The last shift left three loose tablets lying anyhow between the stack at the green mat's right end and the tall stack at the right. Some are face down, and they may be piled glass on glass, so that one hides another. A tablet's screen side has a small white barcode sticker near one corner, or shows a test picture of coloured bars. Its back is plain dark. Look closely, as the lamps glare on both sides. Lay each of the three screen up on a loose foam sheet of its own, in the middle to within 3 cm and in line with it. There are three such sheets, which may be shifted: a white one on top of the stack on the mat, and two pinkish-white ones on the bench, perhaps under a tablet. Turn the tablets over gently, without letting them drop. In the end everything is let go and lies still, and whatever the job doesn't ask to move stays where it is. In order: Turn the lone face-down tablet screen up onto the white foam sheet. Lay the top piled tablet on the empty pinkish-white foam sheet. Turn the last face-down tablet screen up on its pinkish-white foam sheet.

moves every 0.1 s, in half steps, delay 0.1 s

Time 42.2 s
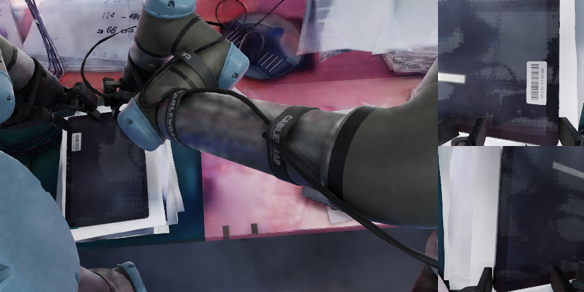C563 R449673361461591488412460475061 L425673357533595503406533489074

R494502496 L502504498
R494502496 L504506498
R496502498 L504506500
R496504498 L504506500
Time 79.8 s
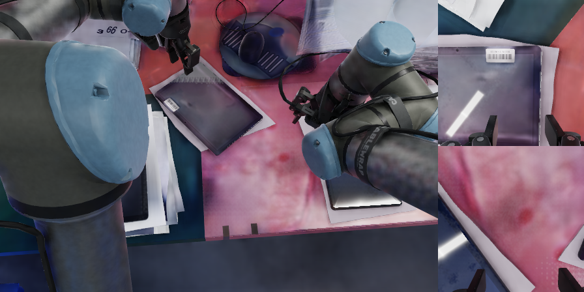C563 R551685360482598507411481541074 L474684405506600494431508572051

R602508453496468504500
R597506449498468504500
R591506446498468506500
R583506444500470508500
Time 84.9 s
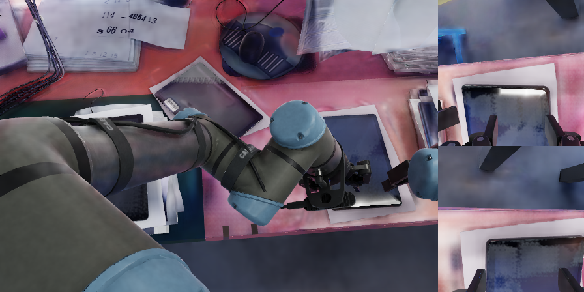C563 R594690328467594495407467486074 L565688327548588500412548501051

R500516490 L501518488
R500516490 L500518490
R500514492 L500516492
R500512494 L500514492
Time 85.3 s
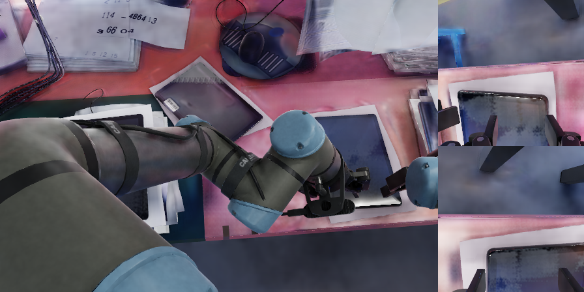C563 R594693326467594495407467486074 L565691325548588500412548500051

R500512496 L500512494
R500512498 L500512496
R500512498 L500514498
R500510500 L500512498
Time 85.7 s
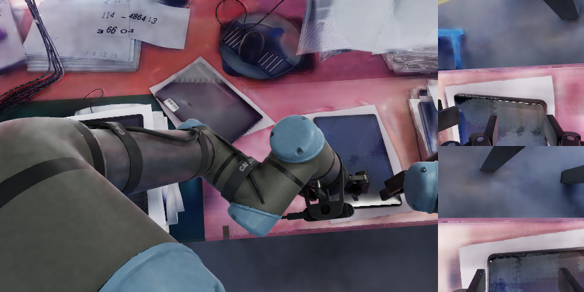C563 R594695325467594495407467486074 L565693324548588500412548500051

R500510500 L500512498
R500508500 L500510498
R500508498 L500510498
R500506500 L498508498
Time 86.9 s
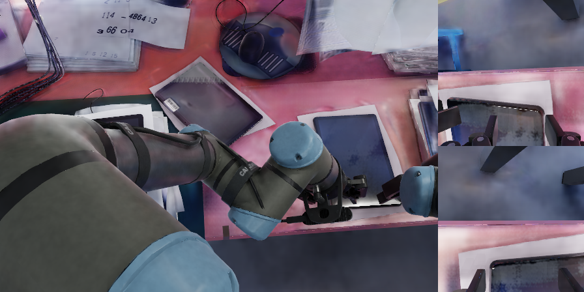C563 R594699325467594495407467485074 L566696323548588500412548500051

R500506500 L500508500
R500506500 L500508500
R500504500 L500506500
L498504498
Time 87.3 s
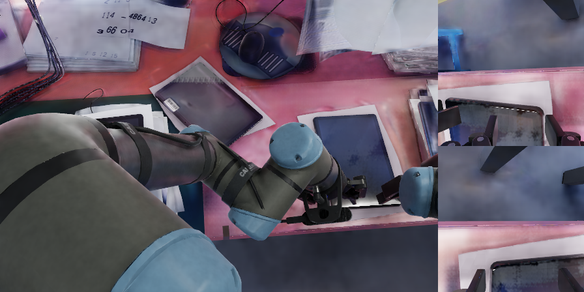C563 R594699325467594495407467485074 L566697323548588500412548500051

L498504498
hold
hold
R500504500 L500502500
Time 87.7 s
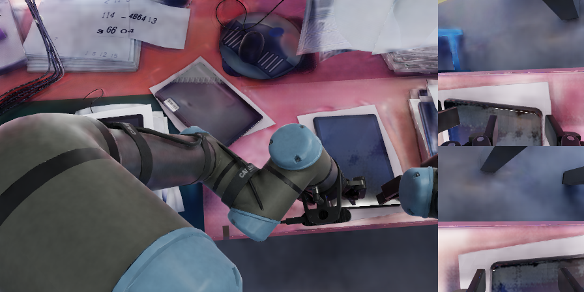C563 R594700325467594495407467485074 L565698323548588500412548500051

R498504500 L502504500
R498506500 L502506500
R498504500 L504504500
R498504500 L502502502
hold
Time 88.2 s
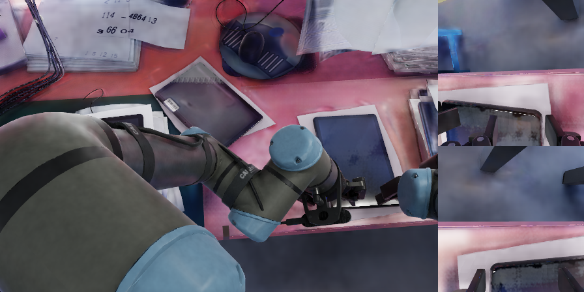C563 R594701325467594495407467485074 L566699323547588500412547500051

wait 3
L502500502
R498500500 L504500502
R496500500 L504500502
R496500500 L504500500
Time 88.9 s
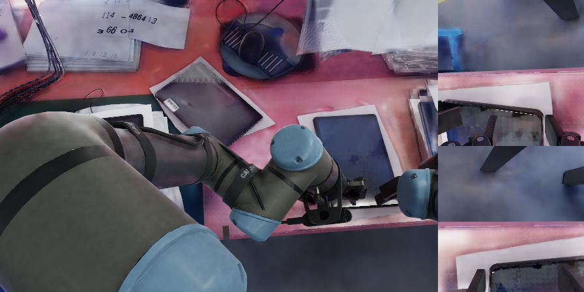C563 R593701324467594495407467485074 L566699323548588500412548500051

R496500500
L504500498
R496498500 L504498498
R496498502 L504498498
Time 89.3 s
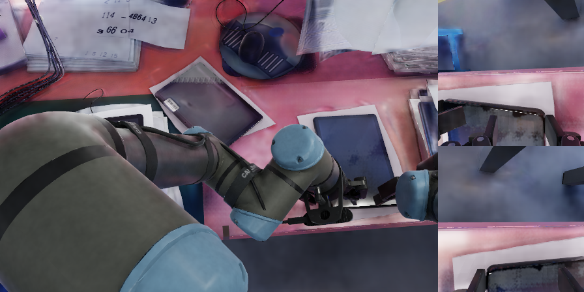C563 R593701324467594494407467485074 L567699324548588500412548500051

R496498502
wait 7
R498496500 L504496498
R498494500 L504494498
R498488500 L504488498
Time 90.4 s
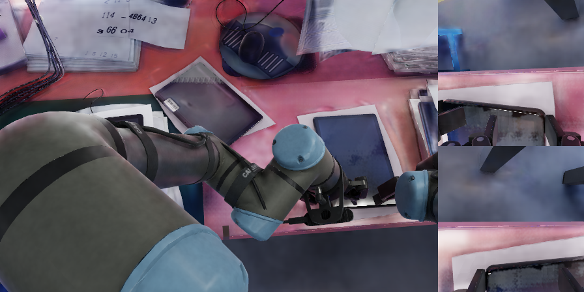C563 R592701324468594495407467485074 L567699324547588500412547500052

R498484502 L504482498
R498476504 L504472500
R498470506 L504466502
R498460506 L504456504
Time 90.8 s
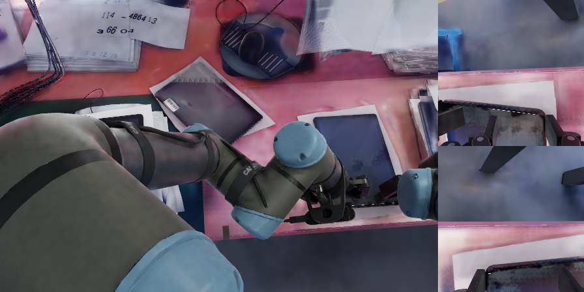C563 R592698324468594494407467485074 L567696324547588500412547500052

R498452508 L504450506
R496450510 L504446508
R495450512 L504446510
R495450514504500502500 L503446512502500498500
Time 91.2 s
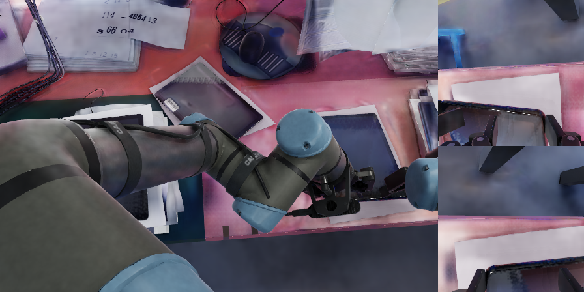C563 R592690325468594494407467485074 L567689325547588500412547500052

R497450516 L503446514504500498500
R495452518506500502500 L501448514506500498500
R495452518506500502500 L501450516508500498500
R495452520510500500500 L501450518508500498500
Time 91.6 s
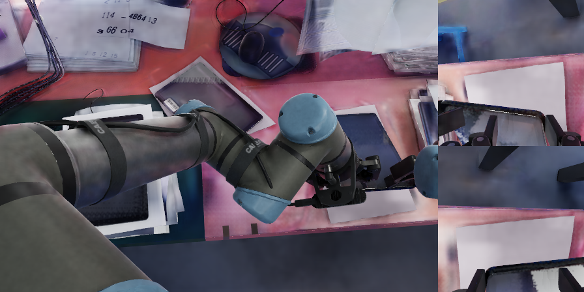C563 R592682328467594497407467484074 L567680327547588502412547501052

R495452522510500500500 L503450520510500498500
R495454524510498500500 L501450522510500500500
R495456524510498502500 L501452522512500501500
R495458526512498503500 L501454524512502501500
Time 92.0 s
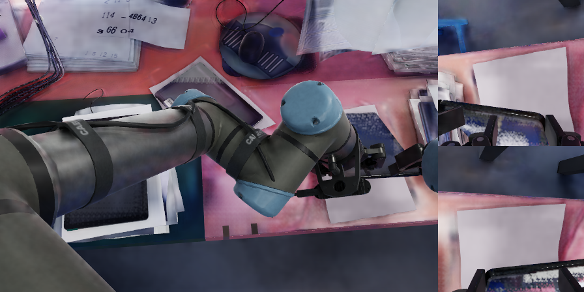C563 R592674332467594502407468482074 L566672331547588507412547503052

R495458528512500503500 L503454524512502499500
R495458530514500503500 L503454526512502499500
R494458532514500503500 L501456528512500499500
R492460532514500503500 L501458530514500501500
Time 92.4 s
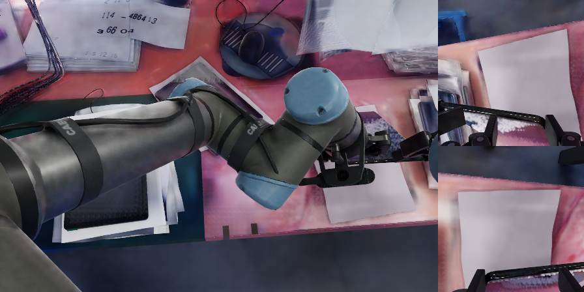C563 R591667336467594509407469480074 L566665336546588513411546507052

R494460534512500503500 L500458532514500501500
R494462536512500503500 L500460532514500501500
R494464538512500503500 L501462530512500499500
R492466538512500503500 L500464534510500498500
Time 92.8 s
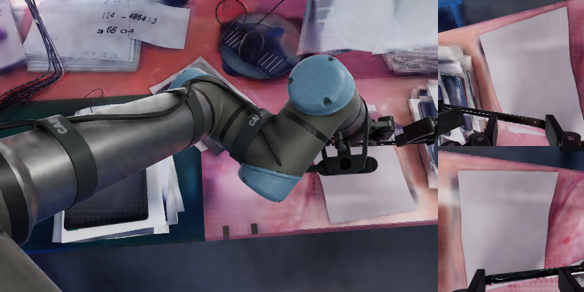C563 R591661342466593516407470478074 L565659341545587520411544510052

R492468538512500503500 L500464538510502498500
R492468540510498502500 L500464538510502500500
R492470542510498502500 L500468538510500500500
R492474538506498500500 L500472534508500500500
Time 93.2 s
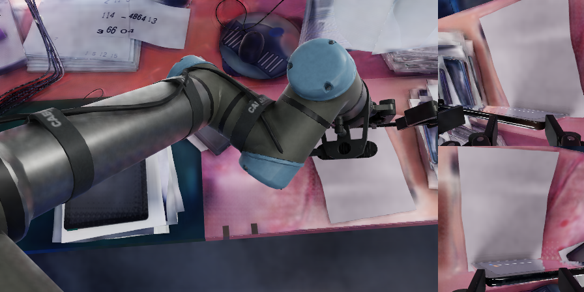C563 R590656349465591522408471476074 L565654348545585525411543513052

R492478534506500500500 L500478532
R493480530 L503480526504502498500
R495482530 L503482526
R495484530504498502500 L503482526
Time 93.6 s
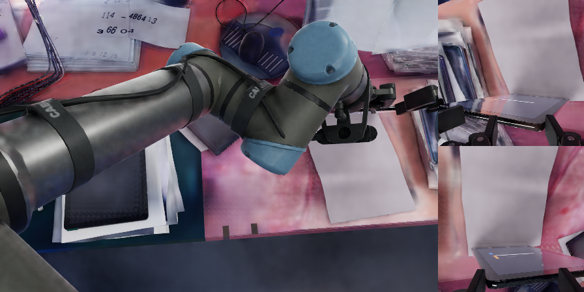C563 R590652355466591525407472475074 L564650354545585528411543514052

R493484530 L503482528502500500500
R493486530 L503486526
R493486530 L503486524
R493488526 L503488522
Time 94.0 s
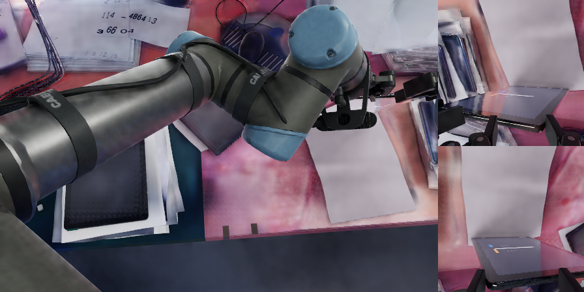C563 R590650360465590526408472474074 L564648359545585530410542515052

R493490518 L503490516
R493488516 L503488514
R493486516 L503484514
R493470516 L504468510
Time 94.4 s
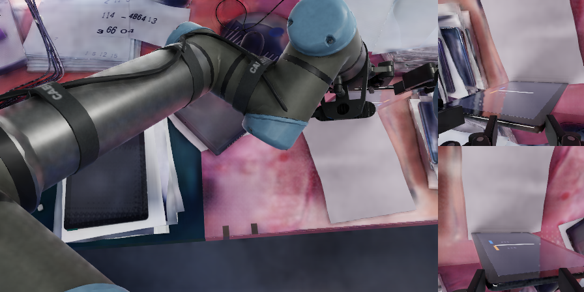C563 R589648364465590526408471474074 L564646363544585530410542514052

R494458510 L506456506
R496452504 L506452500
R496456502 L506454498
R494474500 L504470496
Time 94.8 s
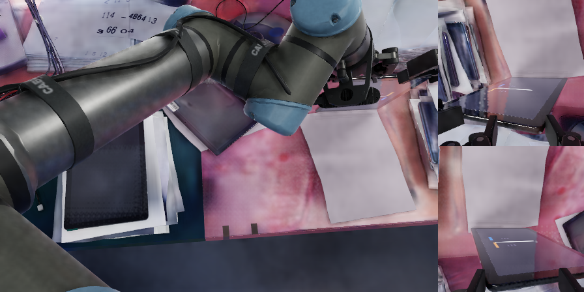C563 R589642365465590526408472474075 L564640364544585529410542514052

R494486502 L504482496
R494496500 L504492496
R496496500 L506494496
R496496500 L506494496
R496496500 L506494496
R496496500 L506494496
R496496500 L506494496
R496496490 L507494486
R497496480 L509494476
R499498470498498502500 L510496466498500498500
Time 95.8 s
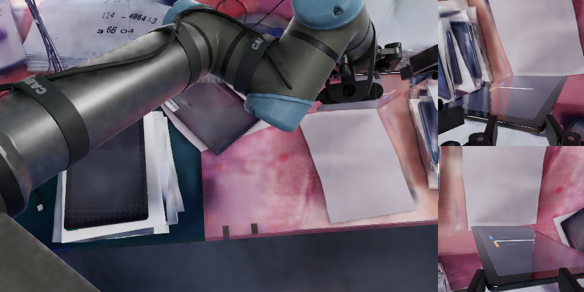C563 R589640365465590526408472474074 L564638364544585529410542514052

R500498468494498502500 L512496463496500498500
R502498468492496502500 L512496461494500498500
R500498468492496500500 L512496461492500498500
R501496470494496500500 L512494461492498496500
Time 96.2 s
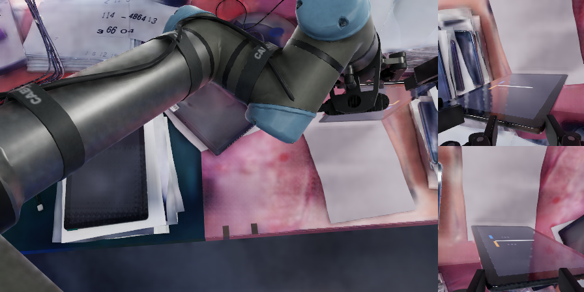C563 R590640359465591522408471475075 L565638358544585528410542513052

R499494470494496500500 L510496460492498498500
R502496468494496502500 L510496458492498498500
R499496478 L509496470
R499496478492498502500 L509496470490498498500
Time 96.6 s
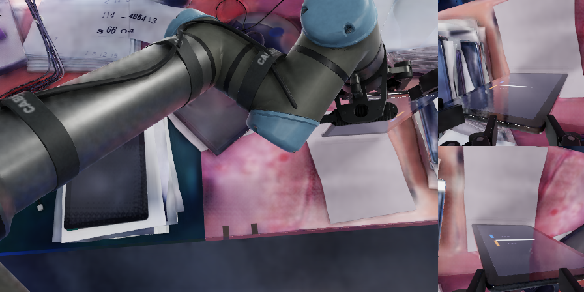C563 R591640354465592518408470474075 L565638352544586524410544509052

R499498476486496499500 L510496468486498497500
R502496468482496499500 L510494460482498495500
R501496478486496499500 L509492470488498495500
R499496478486496499500 L509492470486498495500
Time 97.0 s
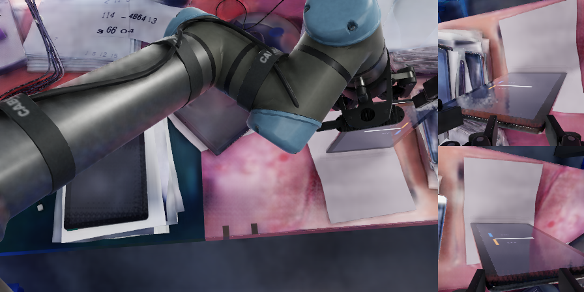C563 R592640349466593509408469475075 L566639347545588518411545503052

R499496476484496499500 L510494468482498495500
R501496470480496497500 L512492463478498495500
R501498470480496497500 L510492464480496495500
R501498470480494497500 L510492464480496495500
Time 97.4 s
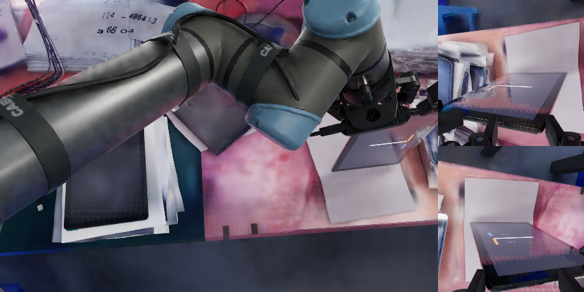C563 R593640344467594499408468477075 L567639342546588509412547496052

R502498468480494499500 L510492462480496495500
R502498468480496499500 L510494462482498495500
R502500468482498499500 L510494464484498495500
R502500468484498497500 L510494464486498495500
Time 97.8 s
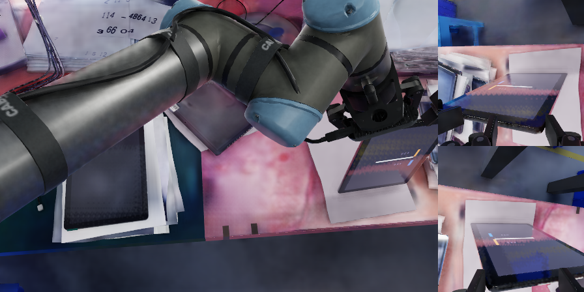C563 R594640338469594486408467478075 L568639336548588499413547489052

R500500468486496497500 L510496462484498495500
R499498476488498499500 L508496468488498495500
R499502480492498500500 L507500472490500496500
R499504482494500502500 L507502476494500498500
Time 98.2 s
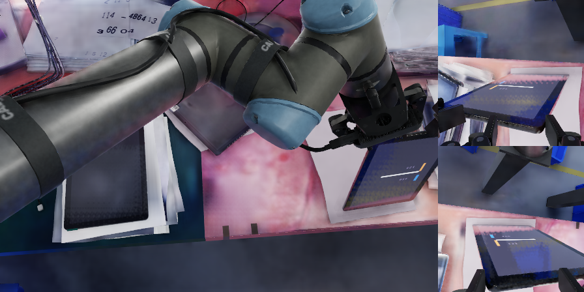C563 R594641333471593477408467480075 L569639330549587493414548483052

R496512492 L504508490
R494516506496500502500 L502512504496500498500
R491516518 L499514516
R491514520 L499514518
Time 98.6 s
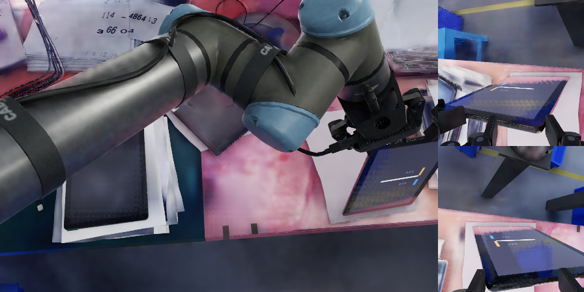C563 R594643333471593475408466481075 L569641330550586490414548481052

R491508524 L499508522
R489506529 L499506526
R488504533 L499502530
R488504533 L499504530
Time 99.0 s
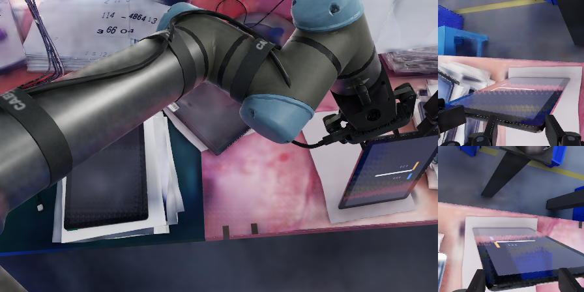C563 R594645337471592475408466481074 L568643334550586490414548481052

R488504533 L498502532
R488504533 L496502532
R488504533 L497502530
R489502527 L499502524
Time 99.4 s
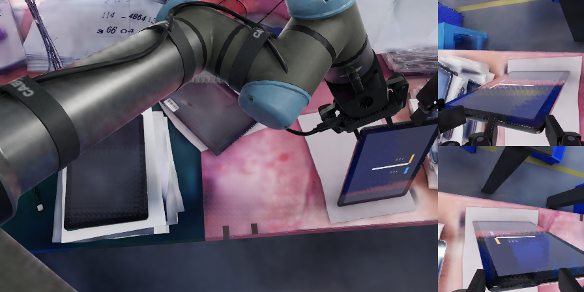C563 R592646343471592475408466481074 L567645340550586490414548481052

R491504526 L499504524
R491504528 L499504526
R488508531 L499506530
R488508533 L499506530
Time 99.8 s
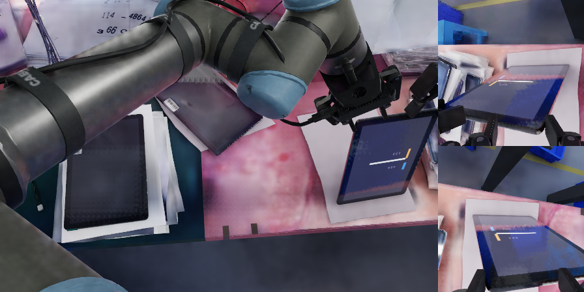C563 R592648348471592475408466481074 L566646345550586490414548481052

R489506529 L499506526
R489506527 L499506526
R489508527 L499508528
R488510531 L499510530
